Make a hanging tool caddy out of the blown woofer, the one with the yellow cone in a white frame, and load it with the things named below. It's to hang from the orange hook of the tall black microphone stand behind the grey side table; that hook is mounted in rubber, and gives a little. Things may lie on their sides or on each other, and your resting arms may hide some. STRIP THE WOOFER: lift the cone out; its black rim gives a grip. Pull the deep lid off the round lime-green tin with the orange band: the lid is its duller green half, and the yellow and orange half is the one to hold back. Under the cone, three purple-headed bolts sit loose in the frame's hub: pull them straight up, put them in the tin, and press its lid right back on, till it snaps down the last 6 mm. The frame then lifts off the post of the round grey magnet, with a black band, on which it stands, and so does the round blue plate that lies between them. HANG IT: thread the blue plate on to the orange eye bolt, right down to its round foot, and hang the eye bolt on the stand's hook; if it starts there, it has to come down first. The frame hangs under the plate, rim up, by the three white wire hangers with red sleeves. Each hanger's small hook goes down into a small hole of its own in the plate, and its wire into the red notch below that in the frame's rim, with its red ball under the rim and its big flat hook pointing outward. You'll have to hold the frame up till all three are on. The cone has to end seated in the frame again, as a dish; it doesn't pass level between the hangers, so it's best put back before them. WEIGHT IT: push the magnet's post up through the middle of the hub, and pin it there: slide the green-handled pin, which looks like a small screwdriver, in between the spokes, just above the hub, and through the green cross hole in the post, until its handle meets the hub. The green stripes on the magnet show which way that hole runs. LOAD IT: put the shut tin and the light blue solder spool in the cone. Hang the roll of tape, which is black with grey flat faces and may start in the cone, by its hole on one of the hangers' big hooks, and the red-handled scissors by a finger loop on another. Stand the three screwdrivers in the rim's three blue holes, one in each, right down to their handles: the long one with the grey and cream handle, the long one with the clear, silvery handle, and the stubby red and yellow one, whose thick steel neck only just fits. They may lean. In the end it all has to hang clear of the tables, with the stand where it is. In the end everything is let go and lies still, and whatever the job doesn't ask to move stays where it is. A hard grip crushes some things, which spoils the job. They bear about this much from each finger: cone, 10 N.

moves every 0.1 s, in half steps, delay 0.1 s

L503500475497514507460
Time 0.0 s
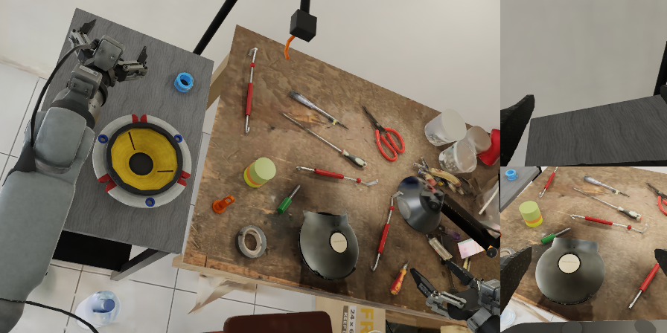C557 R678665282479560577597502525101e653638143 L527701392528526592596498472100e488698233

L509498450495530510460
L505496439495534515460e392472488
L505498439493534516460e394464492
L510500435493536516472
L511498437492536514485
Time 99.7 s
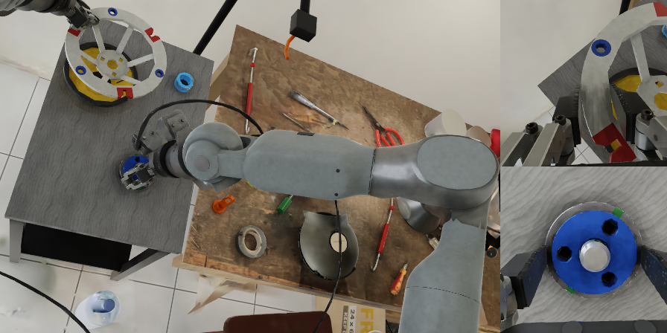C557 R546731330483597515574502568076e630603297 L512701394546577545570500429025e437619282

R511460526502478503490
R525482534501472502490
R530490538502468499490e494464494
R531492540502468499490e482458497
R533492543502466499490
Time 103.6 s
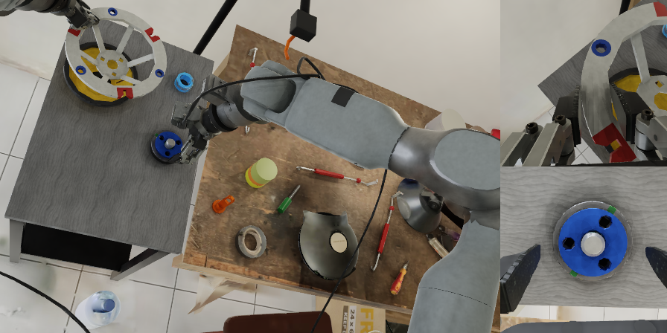C557 R562726346476597500510503599089e633597295 L512701394546577545570500429025e437619282

R496510500
R496512500e505518501
R497510502e505518501
R496506500500502500460
R498500501500502500460
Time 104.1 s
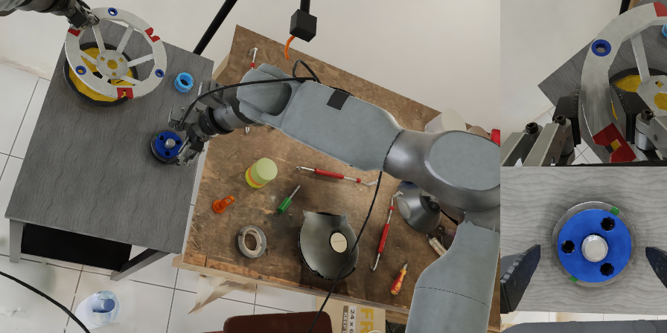C557 R562728346477597500510502599084e633600295 L512701394546577545570500429025e437619282

R497500499501500502460
R497500499500500500460
R497500499500500500460
R498500501500500500460
hold
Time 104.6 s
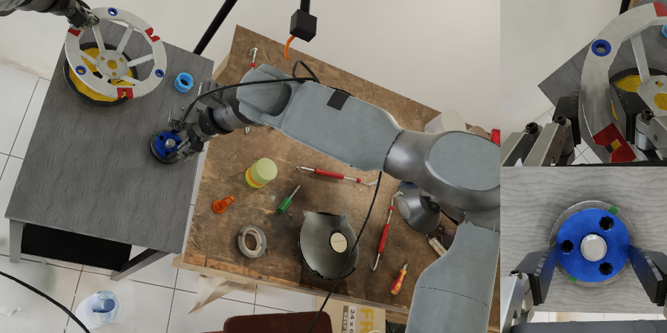C557 R562728346477597500511502599062e633600295 L512701394546577545570500429025e437619282

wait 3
R497488499
R497474499
R498464501
R499460503
R502460499502506503490
R505460497503514505490 Le502480503
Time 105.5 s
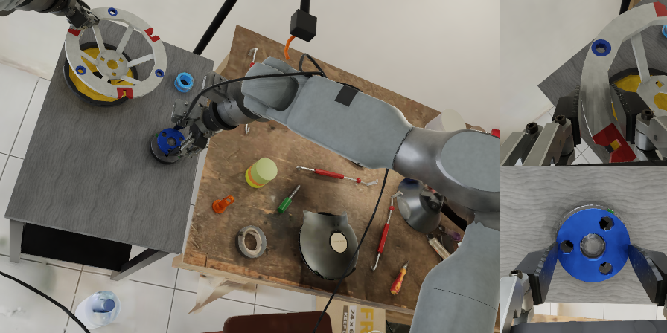C557 R562722346476597501511502599062e635596294 L512701394546577545570500429025e437618282

R517468485507522503490 L528488488495504489490e503480505
R522474475508526502490 L551478476492510479490
R515484470504516502490e524462478 L541482482494508483490
R522480463501512502490e513448478 L538496482497510490490
R543472462502516499490 L555504471497516490490
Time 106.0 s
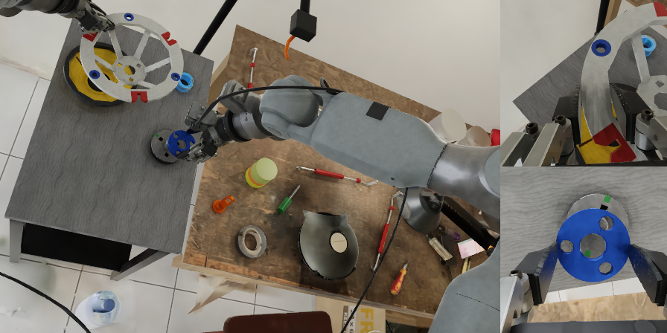C557 R566716342475596509529498596062e645589288 L520697390557572539565489425025e438616283

R550470455499518498490 L565506465498518489490
R547472450497516499490e525444461 L557518467500518496490
R544472450498516501490e516434460 L555528467502520503490e520496521
R552474454499518498490 L556530466505520504490e521494523
R551478453499520498490 L542532470506520510490
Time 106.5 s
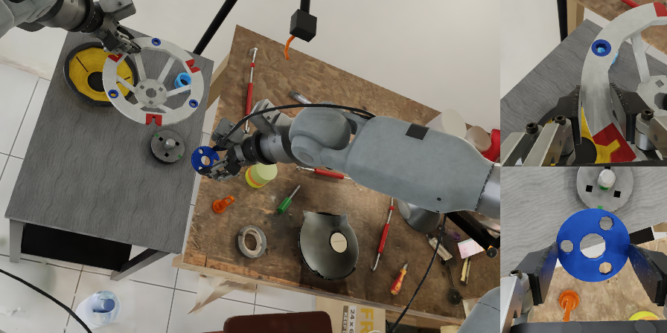C557 R578709332477596513545499589062e651577279 L535700382566570529552487415025e441617287

R548482452499520498490e514450458 L529536475505518516490
R542486453497518499490e499444463 L525530480504516514490
R532490471499510498490 L517518485503510510490
R523504477499508498490 L506508494
R520512479497510499490e488482496
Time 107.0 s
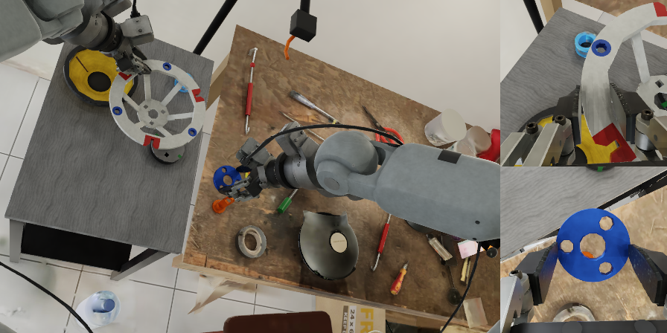C557 R588706323480597515558500582062e655568271 L542707377562575524541495409025e445617291

R517514478497508499490e481480500
R518512484499506498490
R512510486
R509508488498504501490e488490500
R506506491e483486503
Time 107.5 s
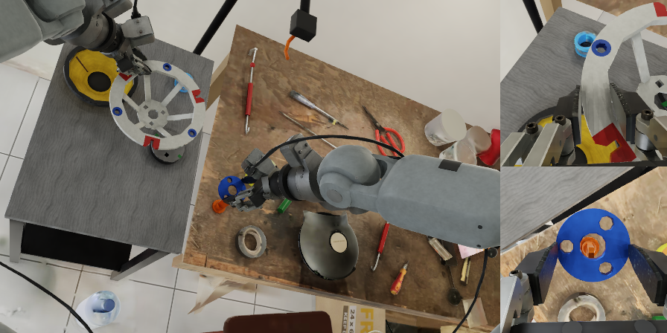C557 R592709319481597514563501578062e654566270 L542707377562575524541495409025e446616291

R509504492499504498490
R508504493
R506504494
R506504494500502500490
R504504495
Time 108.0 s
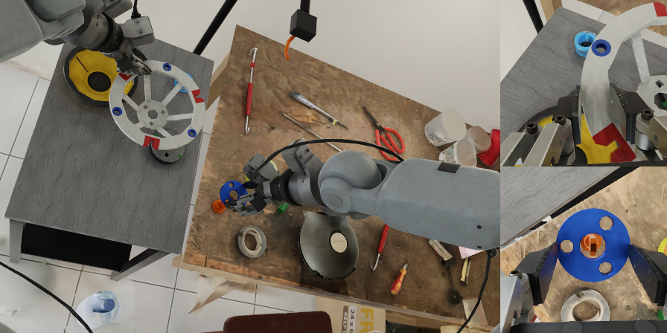C557 R594710317481597514565502576062e653565270 L542707377562575524541495409025e446616291

Re489494502
Re489492502
hold
hold
hold
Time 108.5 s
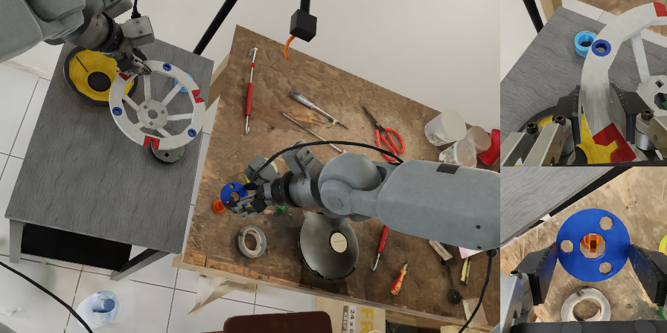C557 R594711317481597514565502576062e652564271 L542707377562575524541495409025e446616291

hold
L515502486
L532504471
L545504459497504499490
L544504457
L543504460
L543504460497502499490
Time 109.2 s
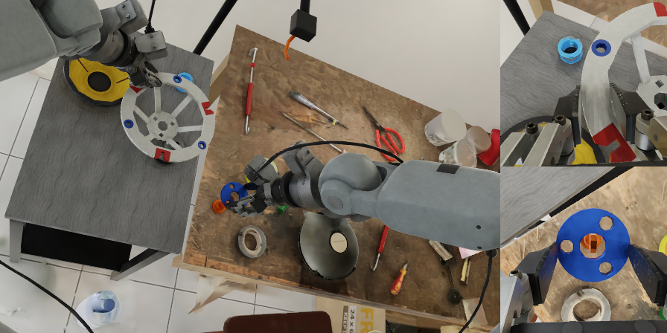C557 R594711317481597514565502576062e652564270 L549708371561575524541496409025e446617291

L530504472
L518508484
L512516488e509496506
L510522489e510496508
L503524493
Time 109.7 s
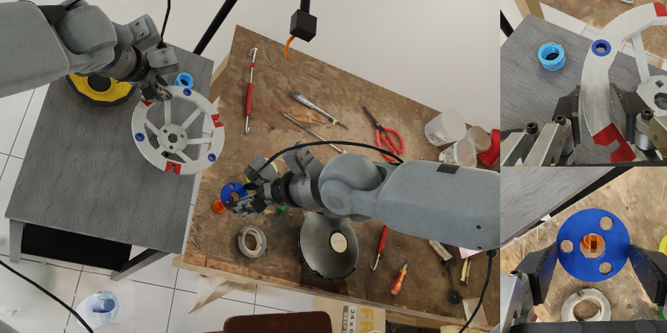C557 R594711317481597514565502576062e652564270 L555710366561576523540495409025e447617292

L499520498
L499522498
L500522496
L499518498
L499516498
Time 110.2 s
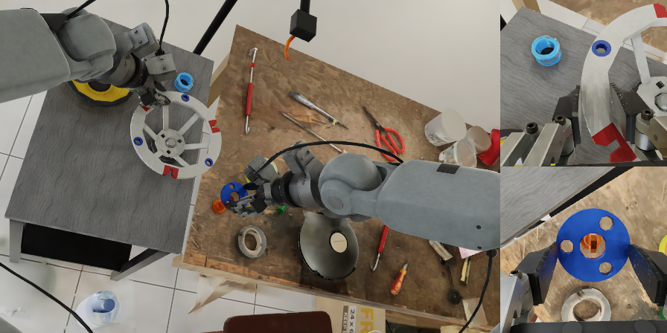C557 R594711317481597514565502576062e652564270 L555714366561576523540495409025e448618293

L501518497
L501514497
L501508497
hold
hold
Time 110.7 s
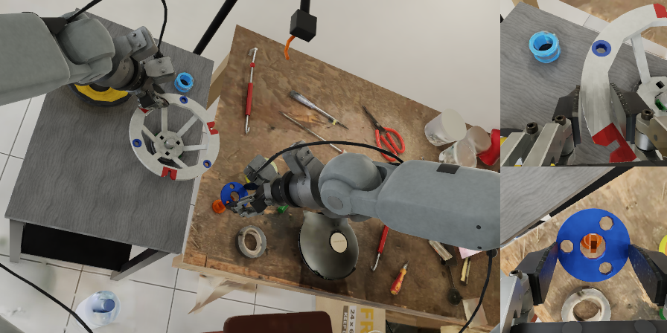C557 R594711317481597514565502576062e652564270 L555717366561576522540495409025e449619293

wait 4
L500500500498502501518
L500500500498502501518
L498500501500500500516
L497500499501500502505
hold
hold
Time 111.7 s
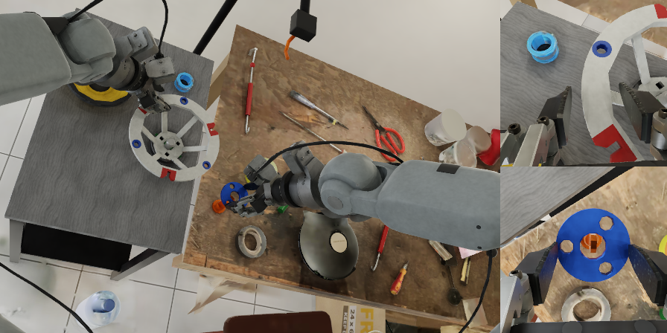C557 R594711317481597514565502576062e652564270 L555717365561576522539494408041e449619293

L497500502
L490482499
L486466497
L487456498
L491454496
L496470498
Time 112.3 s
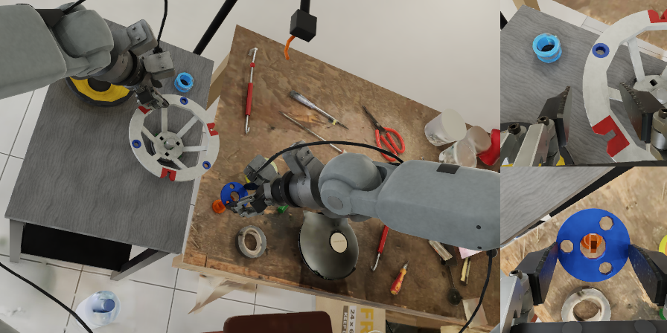C557 R594711317481597514565502576062e652564270 L553711365561576522539495408041e447616292

L499488498
hold
hold
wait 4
R501510502500496500490
R503520501499490498490
